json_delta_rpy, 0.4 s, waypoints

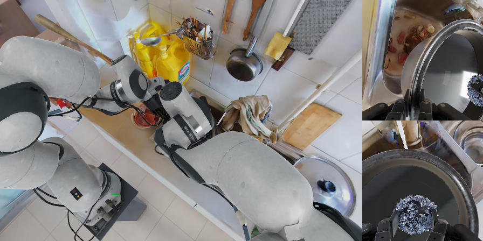R 409 119 163, 20 -17 -97, -64 -77 0, 53. L 400 252 139, 9 -50 -86, 15 -85 51, 17. Camera 98 -40 958, 36 27 -89, 59 -81 0

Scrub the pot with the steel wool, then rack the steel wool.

{"right": {"position": {"x": -0.6, "y": -2.1, "z": 3.1}, "rotation": {"roll": -0.2, "pitch": -0.1, "yaw": 0.0}, "grip": 0.22}, "left": {"position": {"x": 0.1, "y": 0.0, "z": 0.0}, "grip": 0.00}}
